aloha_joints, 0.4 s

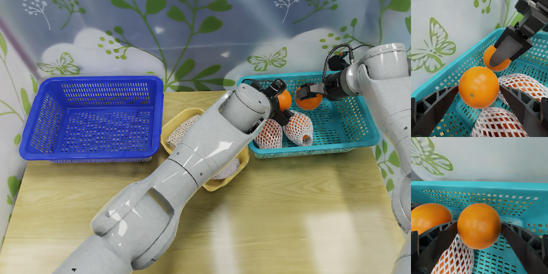R joints -26 -43 31 -44 58 55 30, 601 -387 79, 44 27 -86, 13 -96 -24, 76. L joints 33 -113 -39 -33 -17 36 -7, 587 -277 90, 54 -55 -64, -78 -62 -13, 77. Camera 92 -27 772, 50 -5 -86, -10 -100 0
[0.573, -1.965, -0.686, -0.576, -0.300, 0.627, -0.125, 0.97, -0.459, -0.757, 0.538, -0.760, 1.004, 0.958, 0.524, 0.97]

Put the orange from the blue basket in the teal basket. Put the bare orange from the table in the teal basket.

[0.583, -1.972, -0.675, -0.551, -0.300, 0.592, -0.113, 0.76, -0.464, -0.782, 0.531, -0.723, 0.998, 0.943, 0.517, 0.76]
